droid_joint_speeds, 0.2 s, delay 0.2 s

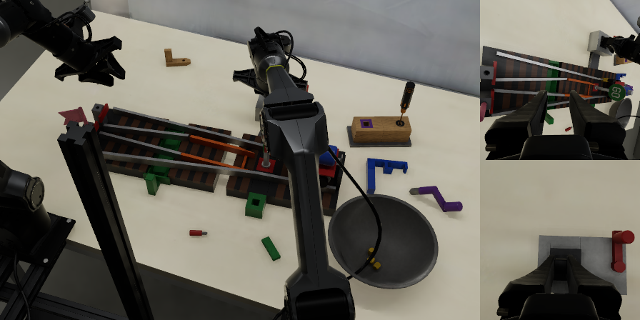R joints 28 141 -119 -10 50 27, 511 -15 67, 41 7 -91, 17 -99 0, 14. L joints 13 76 -54 -37 60 9, 292 247 207, 40 -43 -81, 28 -78 56, 28. Camera -360 -317 960, 57 25 -78, 40 -92 0

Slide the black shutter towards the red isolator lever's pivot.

[-0.10, -0.10, 0.18, 0.04, -0.10, -0.11, 0.92, 0.00, 0.00, 0.00, 0.00, 0.00, 0.00, 0.72]
